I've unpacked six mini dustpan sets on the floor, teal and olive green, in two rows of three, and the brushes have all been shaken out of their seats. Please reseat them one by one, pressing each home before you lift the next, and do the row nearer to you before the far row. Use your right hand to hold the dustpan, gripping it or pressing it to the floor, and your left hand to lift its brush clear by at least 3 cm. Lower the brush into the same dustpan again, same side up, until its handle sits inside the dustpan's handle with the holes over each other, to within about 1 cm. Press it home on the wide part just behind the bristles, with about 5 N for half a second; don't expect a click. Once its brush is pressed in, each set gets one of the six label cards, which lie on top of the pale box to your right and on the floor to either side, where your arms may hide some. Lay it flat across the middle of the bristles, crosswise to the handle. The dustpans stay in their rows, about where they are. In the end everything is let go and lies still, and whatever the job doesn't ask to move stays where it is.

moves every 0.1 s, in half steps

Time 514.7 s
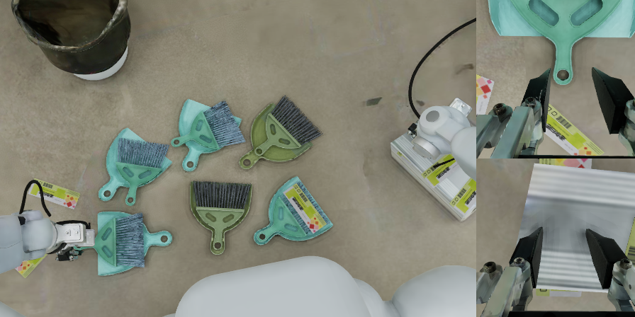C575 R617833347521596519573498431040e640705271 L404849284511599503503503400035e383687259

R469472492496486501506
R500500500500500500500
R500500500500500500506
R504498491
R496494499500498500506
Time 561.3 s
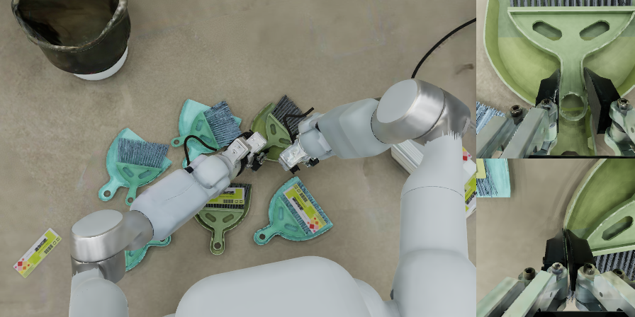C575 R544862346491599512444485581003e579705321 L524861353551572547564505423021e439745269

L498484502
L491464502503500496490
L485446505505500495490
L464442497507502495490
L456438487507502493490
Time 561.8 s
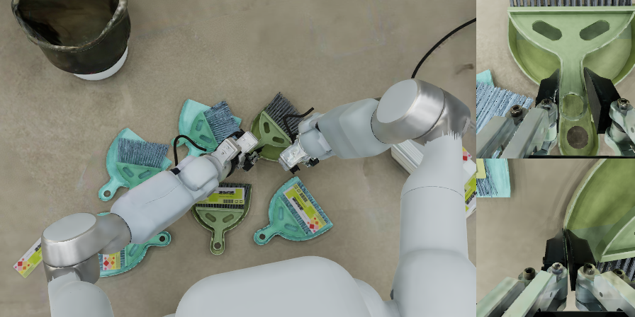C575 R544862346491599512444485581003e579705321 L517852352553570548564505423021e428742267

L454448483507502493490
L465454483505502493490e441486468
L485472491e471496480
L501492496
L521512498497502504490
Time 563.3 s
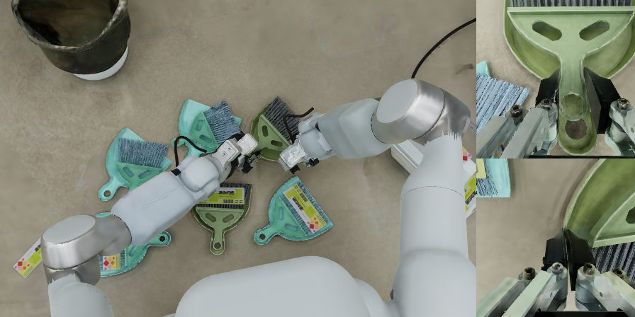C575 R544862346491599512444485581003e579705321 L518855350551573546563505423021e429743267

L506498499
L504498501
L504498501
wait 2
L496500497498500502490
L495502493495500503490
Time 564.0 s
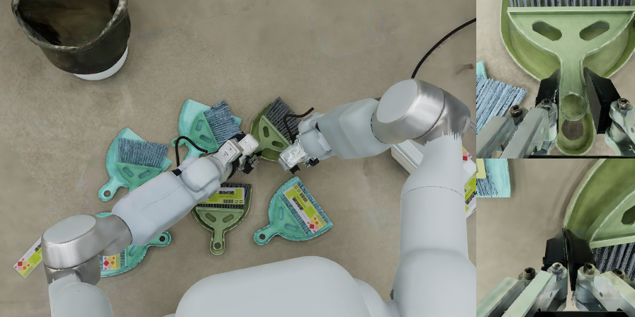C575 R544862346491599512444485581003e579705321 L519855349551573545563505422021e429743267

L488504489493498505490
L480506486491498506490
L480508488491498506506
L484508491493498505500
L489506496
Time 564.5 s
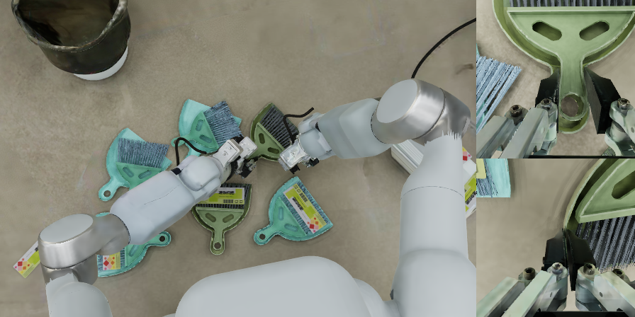C575 R544862346491599512444485581003e579705321 L516857346547578541564502423021e428742267

L492506500
L494506501500498502514
L494504501
L498502498498500500496
L498502498498500500490
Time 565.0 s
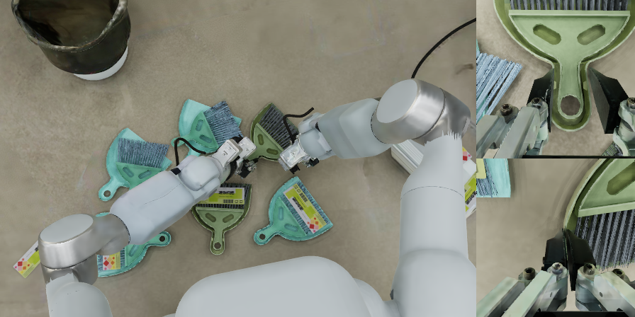C575 R544862346491599512444485581003e579705321 L515858346547579540564501423026e428742267

L498502502500500502492
hold
hold
hold
hold
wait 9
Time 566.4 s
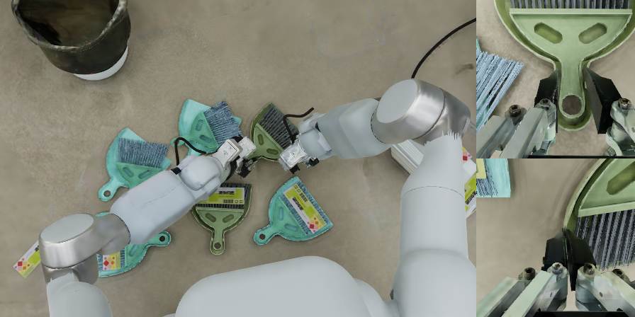C575 R544862346491599512444485581003e579705321 L515858346546579540564502423022e429742268

L505496503500500498478
L511494508500500498478
L531496529502500498488
L548500544505500497500
L550508545507498495500
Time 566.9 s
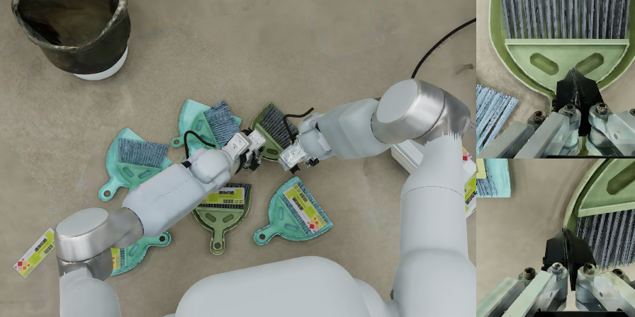C575 R544862346491599512444485581003e579705321 L523857352548577542564502423000e435743270

L535520540507498497500
L517524520
L505520505
L496512499
L499506496
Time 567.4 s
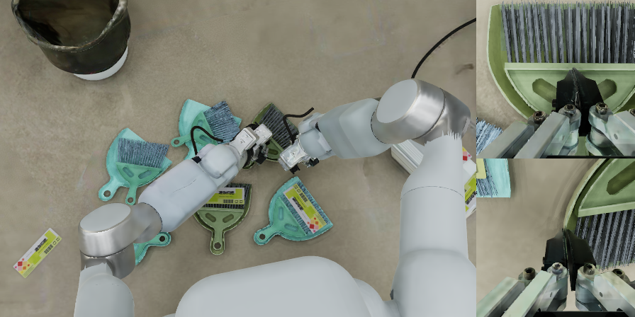C575 R544862346491599512444485581003e579705321 L526860357548576544564504424000e444744272

L501502496
L503502496
L503502496
L503502496
L501502496
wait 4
L498502498
L498504498
L496506497
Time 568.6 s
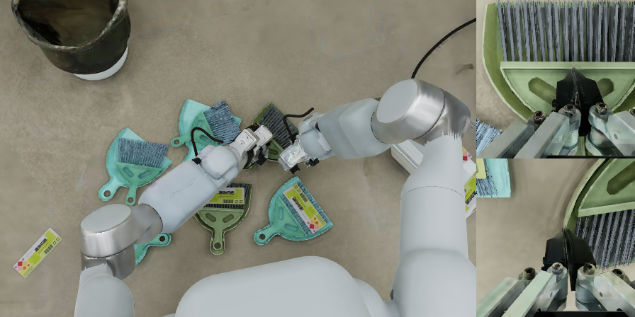C575 R544862346491599512444485581003e579705321 L527861356548576544564503424000e444745272

L496506499
L496506497
L498506498
L498506498
L496506497
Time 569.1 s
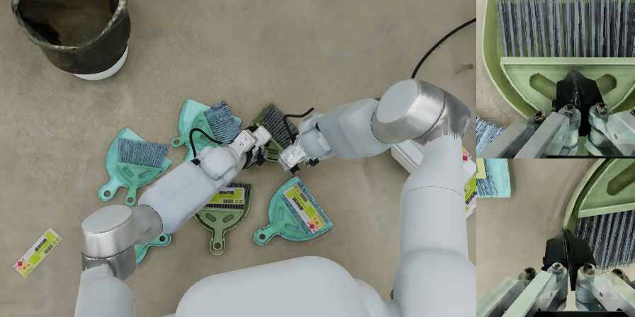C575 R544862346491599512444485581003e579705321 L526862356548575544564503424000e444745272

L500500500
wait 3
L498502500
L498504498
L498504498
L498504498
L496504497
L496504497
L498504498
L498504498
L496504497
L496504497
L498504498
L498504498
L496504497
L496504497
R500500500500500500514 L496490497
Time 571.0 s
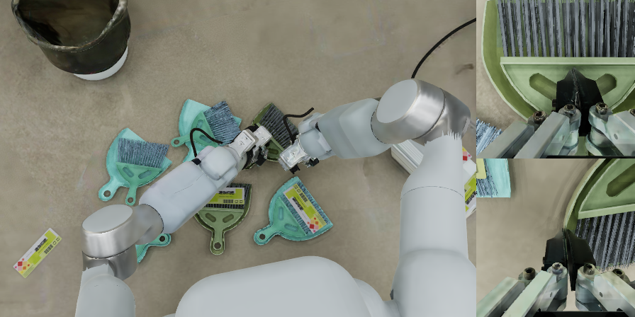C575 R544862346491599512444485581004e580705321 L526862356548576544564504423000e443744272

R500500500500500500511 L496478497
R502490498502500500507 L481448502500502502529
R501478504 L469420510500506502529
R520456504500500500540 L438412516499510506522
R534438505500500500540 L416420514496514509506
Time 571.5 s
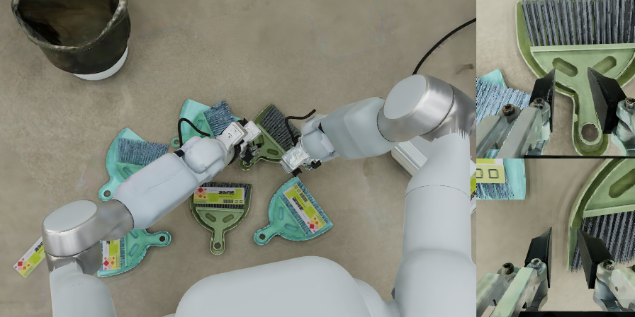C575 R546857344491599511444486581033e584700321 L515850354546580538560504420028e429738273

R565428503500500500532 L391446515493518513500
R585426494496498501514 L378466517493522515500
R607432493496498501505 L366484516493522517500e456450516
R615438496496498501500 L362494518492520519500e467456514
R620444491494498501500 L368498519491518515500
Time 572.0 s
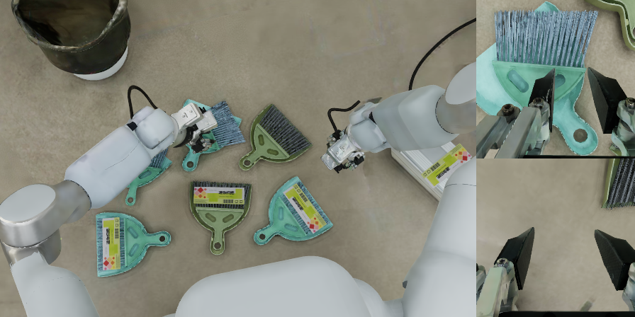C575 R570842340489599505442489580056e601683318 L484845354541589521542502409028e416725277

R621446495496498501500 L374498520491518513500
R621448495496498501500e555440468 L400500519496512511500
R624448494496498499500e549442467 L432500515498508508500
R623450496496498499500 L474498507
R626452494496500499500 L492496509
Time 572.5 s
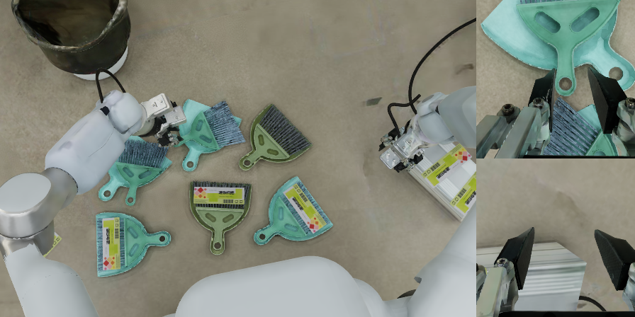C575 R601830335488599498439494579056e616671310 L466847356536592514534500406028e415720280

R631466499496498499500 L505494507
R631480499496498501500 L505494507
R629498499496500499500 L505494507
R624512500496500497500 L505494507
R592516500 L503494505
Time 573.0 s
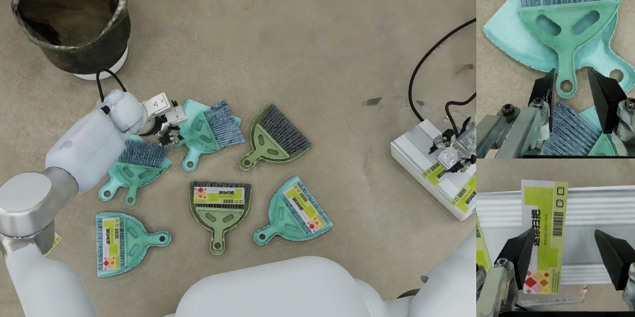C575 R630828332487599492437498578056e624671303 L466846356537592514534501406028e415720280

R567512499500500498500 L502496502
R532506502
R515500505
R503498507
R500498508
R500498508
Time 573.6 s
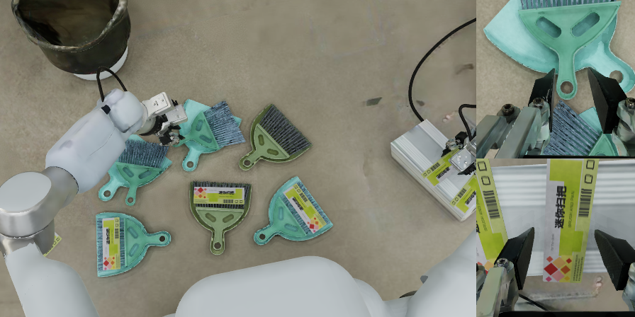C575 R636830332487599492437499578056e624674303 L467846357537592514533501406028e415720280

R500498508
R501498506
R501498504
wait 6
R500506500
R498514500
R497524495498502500500
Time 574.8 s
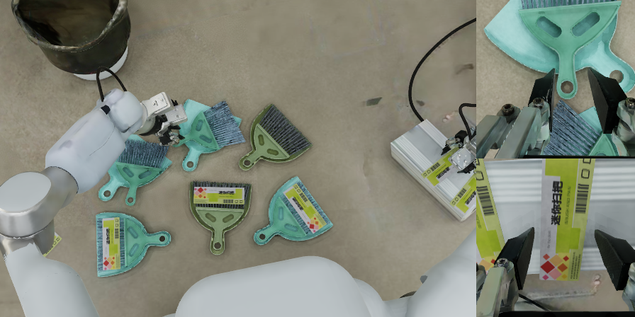C575 R636831333487599493437498578056e624675303 L466846357537592514533501406028e415720280

R495528497
R496522497
R499514496
R499506496498502500495
R497506495500502500495
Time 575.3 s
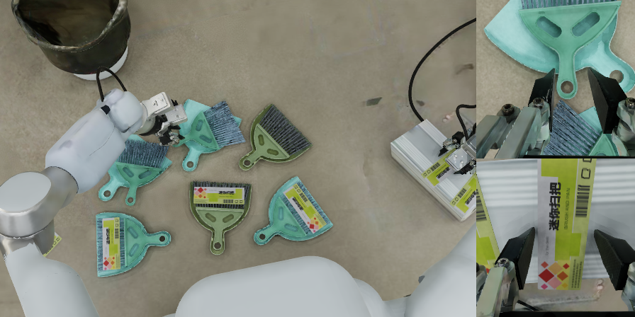C575 R636834333487599492439498579054e623678304 L466846357537592514533501406028e415720280

R499506496500500498492
R499504496500498498492
R499504494498498498492
R502502492498498498492
R502504490498500500492
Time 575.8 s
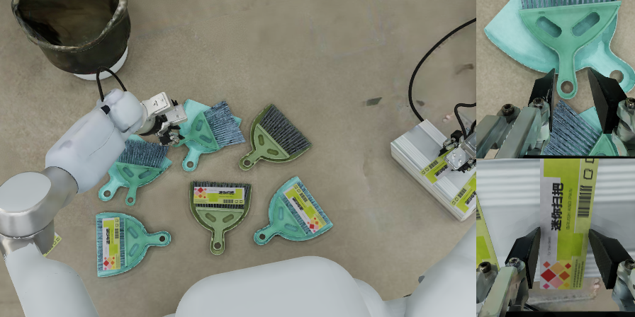C575 R635834334487599493438497579045e623678304 L466846357537592514533501406028e415720280

R502504488498500500492
R502504488498500500495
R502504488498500500495
R502494490498500500506
R500486490
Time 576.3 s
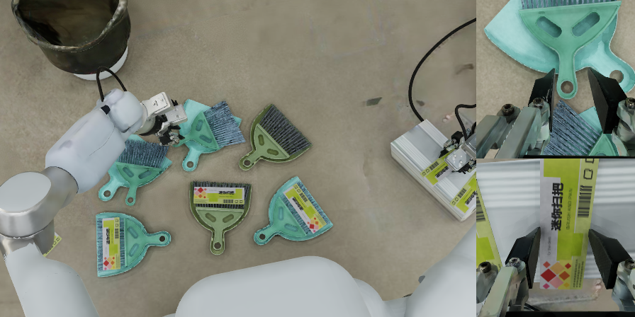C575 R635833333487599493438498579045e623677304 L466846357537592514533501406028e415720280

R471470504498514498500
R442458517500524498500
R396464530502536500500
R373474536500548498500
R354486538500548500500
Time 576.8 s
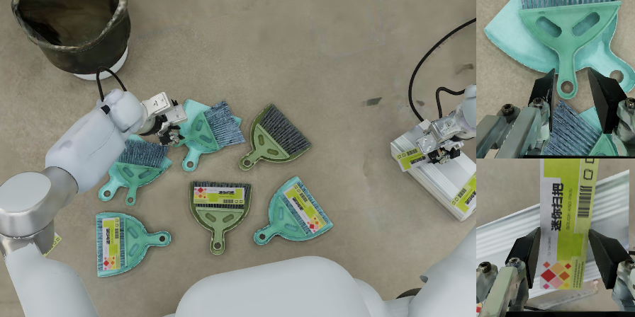C575 R616826339490599497468500595045e621670305 L466846357537592514533501406028e415720280

R351492542500548502500
R358508535500550502500
R363522534500548500500
R366540531500546502500
R367550533502546502500
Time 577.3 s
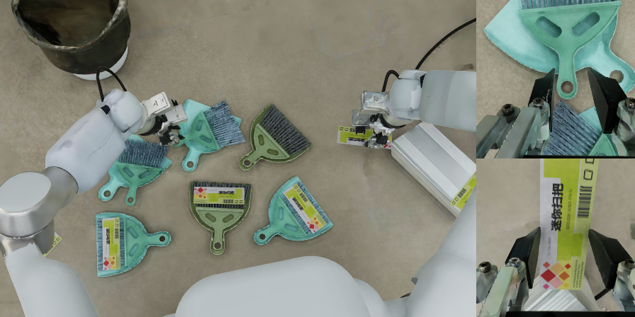C575 R581830349490599503516498599045e610677314 L466846357537592514533501406028e415720280

R375558532500548502500
R373558532500546502500
R377560535502546502500e419574529
R375562534501546504500e409574525
R387566535502544502500
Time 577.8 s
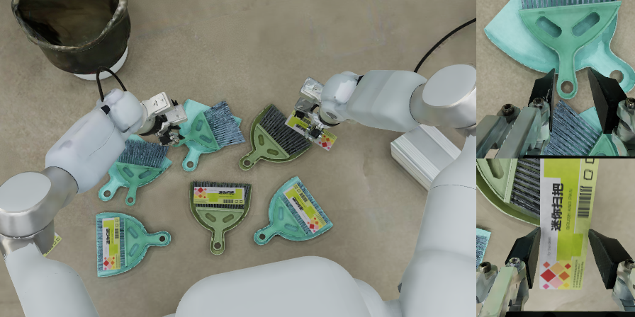C575 R548845358490599509558498582045e592695320 L466846357537592514533501406028e415720280

R393568534504542503500
R422554521502530502500
R449538512500518502500e439536500
R482518511502510500500e462510505
R496504507
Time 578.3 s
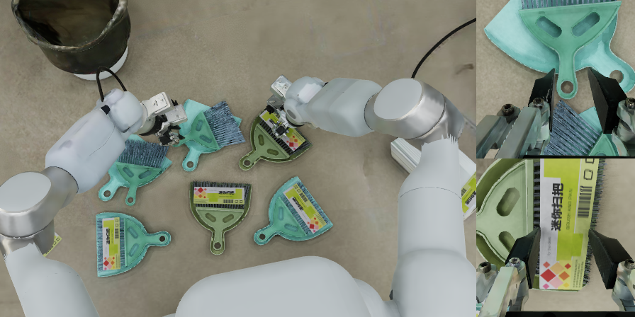C575 R533855362491599512573499568045e578707321 L466846357537592514533501406028e415720280

hold
hold
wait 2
R498506500498500498500
R498514498
R499524496497500495500
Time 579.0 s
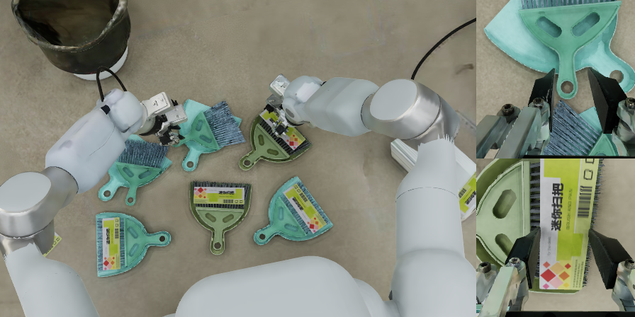C575 R533856363493599511573498568045e576708321 L466846357537592514533501406028e415720280

R505532493495498493500e460522496
R500526498e465514499
R504516503
R504508501500502500514
R501506496500500500511
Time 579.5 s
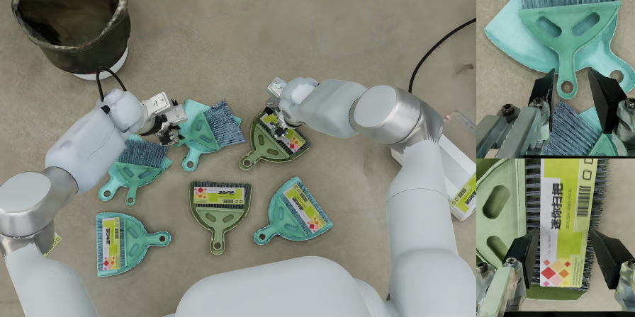C575 R534860362495599510573497569051e571711320 L466846357537592514533501406028e415720280

R499504496500500500507
R499502496
R499502496
R499502496
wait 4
R498490500 L500500500496498509508
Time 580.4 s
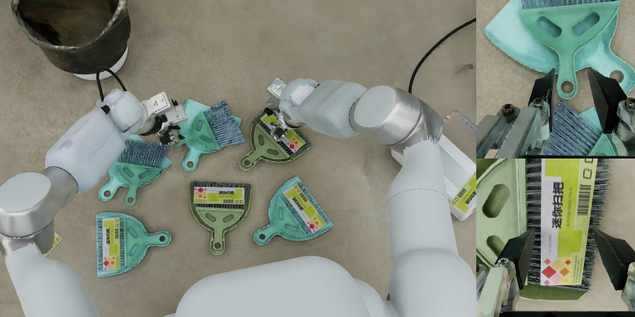C575 R534860362495599510572497569055e572710320 L466846356535593513534501406029e416719281

R496478501502500502500 L502498500492498519508
R480452508506506511460 L514492503492502521505
R463434513509512518460 L514492503492502521500
R432442515514518533460e546462507 L505496503496500511500
R405456516517522546476e544488494
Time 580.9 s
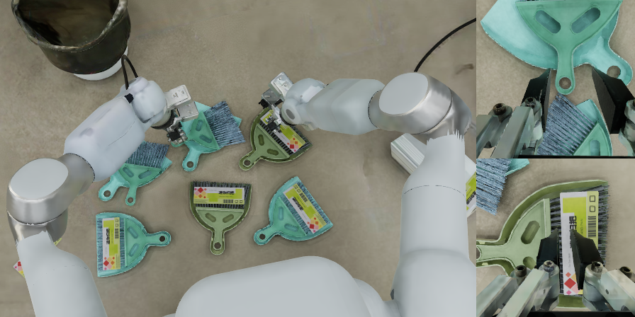C575 R522849365477595520579506561005e580704321 L468845357522597508534500406035e421717286

R412486511515524546490 L494502499
R412508511513524547500 L496502499
R438522502508516534500
R469522504504512519500
R484510509502506509500
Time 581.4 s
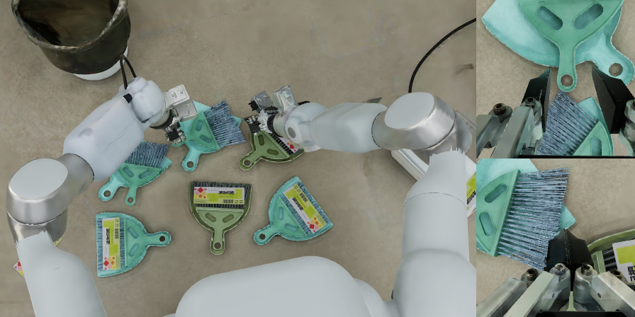C575 R505851367454582533583526549000e583714317 L467845357522597508535500406035e421717286

R493504503 Le505494507
R501498506 Le505494507
hold
hold
hold
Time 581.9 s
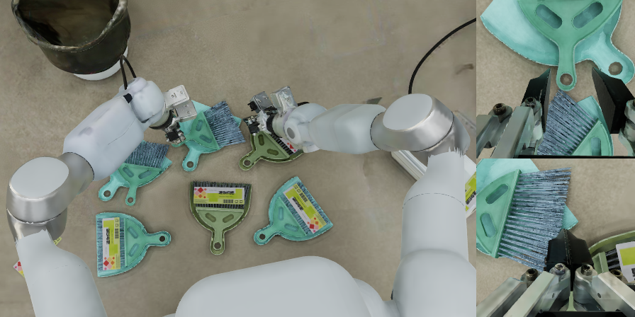C575 R505851367454582533583527549000e583715316 L467845357522597508535500406035e421717286

hold
hold
hold
R495512505 L504512501500500498493
R490526508 L506522501503500495493
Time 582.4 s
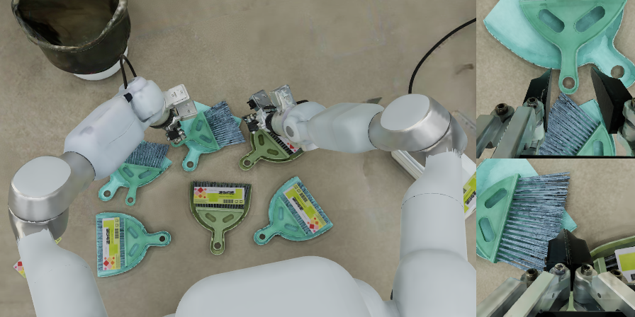C575 R504852369453582534583527549000e581716316 L468846358523597509534501406032e423718286

R486550509 L509548498506500489500
R483564513 L511566498509500485500
R491556513 L507566495504498489500
R502542509502502498500 L503556495501498494500
R509526506 L500536498
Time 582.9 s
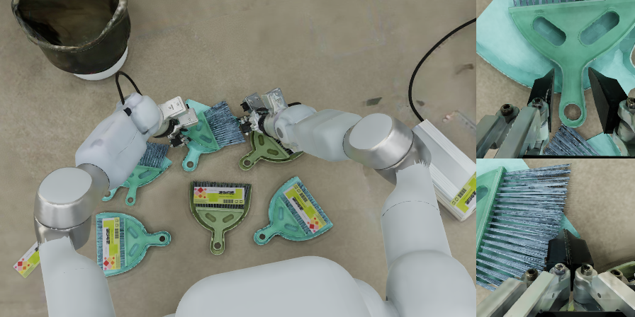C575 R501863371454582534583526549000e571726312 L470858359532594514534503406029e429726284

R504516499 L497522495
R502506498 L499510496
R503504496 L499506494
R501504496 L501504494500500500471
R501504496 L501504496500500500471
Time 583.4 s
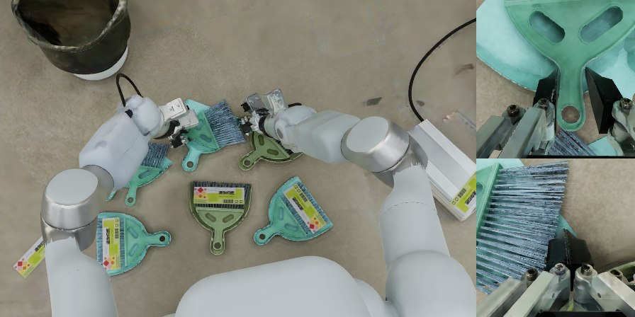C575 R501864372454582535583526549000e570728311 L470860359532594515534503406023e431728284

R501504494 L499504494498500500477
R501502496 L497504493498500500477
R501502496 L499502496500500500477
R501502496 L501502496
L501502496
